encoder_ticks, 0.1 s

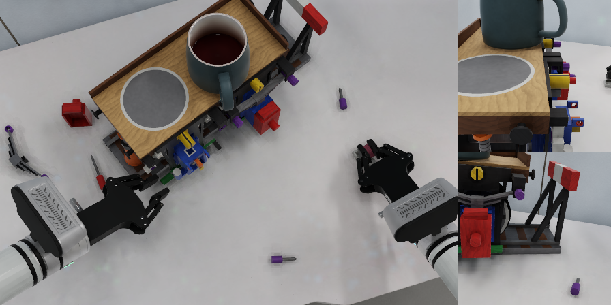R joints -23 117 -108 -76 -32 -11 33, 373 -278 36, 88 10 -46, 18 -97 15, 11. L joints -25 -100 124 48 46 46 -68, 396 52 75, 35 -81 -47, -92 -39 -1, 20. Camera 166 10 922, 28 -9 -96, -29 -96 0
1788,3375,818,1186,1687,1925,2425,11,1758,905,3464,2590,2574,2570,1277,20

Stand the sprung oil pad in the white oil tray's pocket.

1790,3398,850,1229,1683,1866,2399,0,1758,905,3464,2590,2574,2570,1277,20
